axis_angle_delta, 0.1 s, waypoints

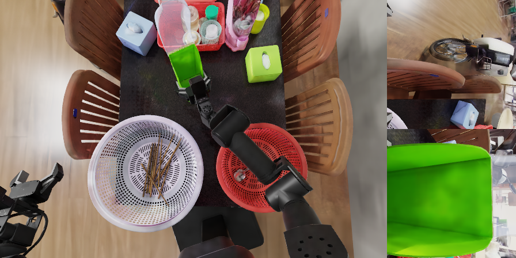R 593 -153 163, 93 5 -37, 6 -100 -1, 106. L 422 398 308, 80 -11 -59, -13 -99 1, 107. Camera 288 -104 937, 12 1 -99, -34 -94 -5

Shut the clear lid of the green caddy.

right position: -7.4 -0.5 5.1; rotation: -0.85 0.32 0.41 7.8; gripper: 10.7
left position: 0.0 0.0 0.0
